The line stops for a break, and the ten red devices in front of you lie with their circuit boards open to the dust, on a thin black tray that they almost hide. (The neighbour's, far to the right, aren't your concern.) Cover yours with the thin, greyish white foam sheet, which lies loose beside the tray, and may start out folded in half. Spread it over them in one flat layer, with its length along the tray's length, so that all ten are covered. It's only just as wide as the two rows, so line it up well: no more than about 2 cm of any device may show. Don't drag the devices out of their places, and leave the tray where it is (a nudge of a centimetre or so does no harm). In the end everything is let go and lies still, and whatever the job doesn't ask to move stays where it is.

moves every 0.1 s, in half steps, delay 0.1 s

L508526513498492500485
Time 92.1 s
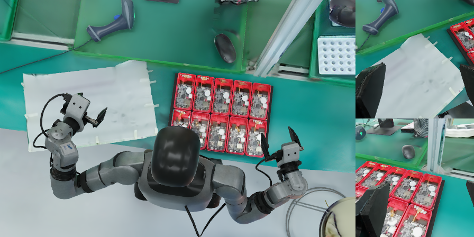C582 R577842288476525594597504524080e552850226 L439825308541559570586500450080e421822246

L517550526498482500485
L526572533494478503492
L532584528488480502484
L534580528490480501485
L534576532492480501492e503496479
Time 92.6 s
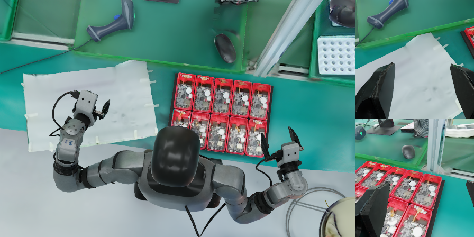C582 R577842288476525594597504524080e552850226 L441839315527561575594500466052e422828250

L539570533496478501484e500488484
L539566537500478500485
L541558539502478500492
L548562528498480502500
L555562519499482504500
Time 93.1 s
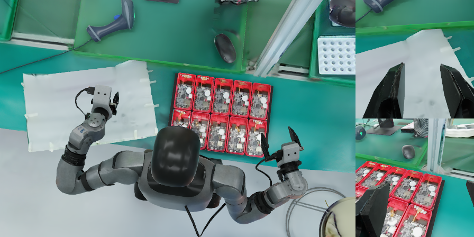C582 R577842288476525594597504524080e552850226 L448854323512564576599500484037e423831252

L558558513501484504500
L562556508501484506500
L565556504499484506500e527556557
L570556499499484506500e544568557
L566556496497484506500
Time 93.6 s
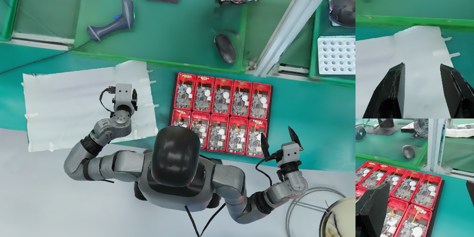C582 R577842288476525594597504524080e552850226 L461867326499564577600503499037e427841262

L558548497499486508500
L546538498499490510500
L536526499503492508500
L528518500503494506500
L524510501505496505500
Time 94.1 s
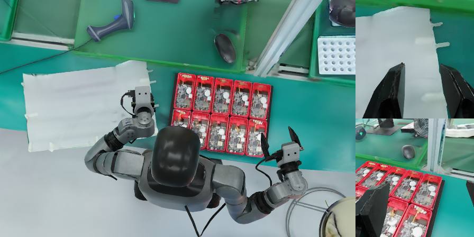C582 R577842288476525594597504524080e552850226 L470877325488566574599508509037e438852267

L523504503506498503500
L521502503506500501500e530520494
L519498506506500501500e529518492
L517496504
L513494506506500501500
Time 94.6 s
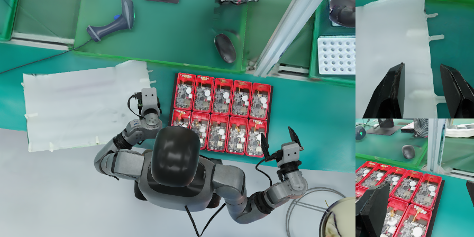C582 R577842288476525594597504524080e552850226 L473881324484566573599510512037e444856266

L517496504
L517496504506500499500
L515490506506502499500e521510493
L513488506506502499500e518508496
L509484505506502499500
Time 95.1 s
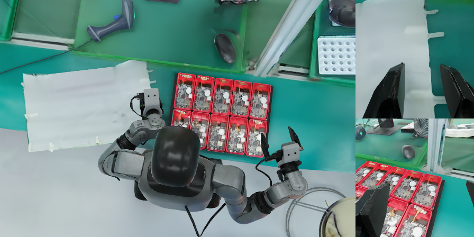C582 R577842288476525594597504524080e552850226 L475882324483566573599511513037e447858265

L507484505508502499500
L509484505506504497500
L511484505506504497500
L511488505504504498500
L506492501
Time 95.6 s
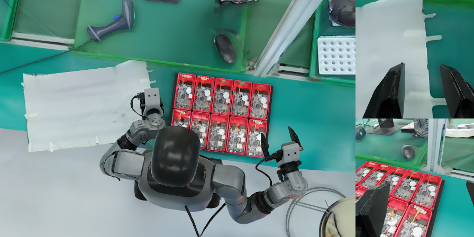C582 R577842288476525594597504524080e552850226 L475881325483564574599511513037e448858265

L504496499
L504498499
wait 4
L499504504
L497508506
L495510511
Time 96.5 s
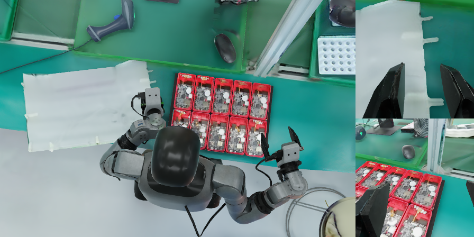C582 R577842288476525594597504524080e552850226 L476881325485565574599510511037e448858265

L494510513
L493506511e513506490
L491506511e514508486
L489508509
L487510512
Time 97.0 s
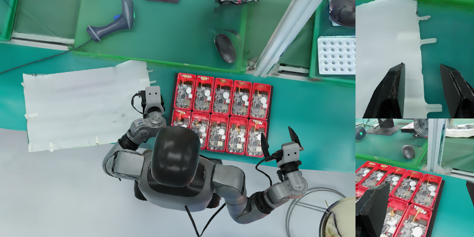C582 R577842288476525594597504524080e552850226 L476883327485565575599510511037e450859265

L491512507
L493512505
L492510503
L494512501
L496510501e507504489
